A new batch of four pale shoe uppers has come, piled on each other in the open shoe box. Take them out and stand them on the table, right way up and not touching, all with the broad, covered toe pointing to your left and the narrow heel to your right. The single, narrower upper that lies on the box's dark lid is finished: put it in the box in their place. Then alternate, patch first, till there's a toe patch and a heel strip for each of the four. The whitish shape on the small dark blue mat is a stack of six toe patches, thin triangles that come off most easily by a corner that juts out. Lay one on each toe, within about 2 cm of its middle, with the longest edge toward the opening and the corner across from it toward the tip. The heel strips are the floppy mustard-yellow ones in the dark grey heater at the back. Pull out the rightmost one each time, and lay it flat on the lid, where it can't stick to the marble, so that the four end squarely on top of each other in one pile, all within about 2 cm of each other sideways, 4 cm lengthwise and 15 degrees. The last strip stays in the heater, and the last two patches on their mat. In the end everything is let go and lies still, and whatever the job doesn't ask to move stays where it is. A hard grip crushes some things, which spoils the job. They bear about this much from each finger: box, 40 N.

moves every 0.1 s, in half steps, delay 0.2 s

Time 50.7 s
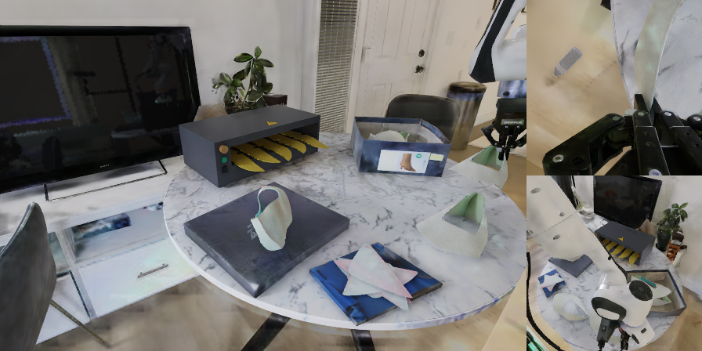C527 R676590444507599489410511541007e631443377

R508532546506494499493
R507530544506494499493
R507528544504494499493
R507526542504494499493
R507524542506494499493
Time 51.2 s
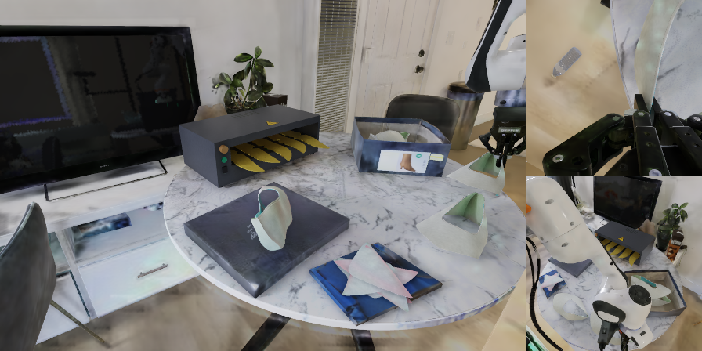C527 R676595445507599489410511541007e631447380

R505522542506494499493
R505520542506494499493
R505516542506494500493
R505514542506494500493
R506510540506494500493
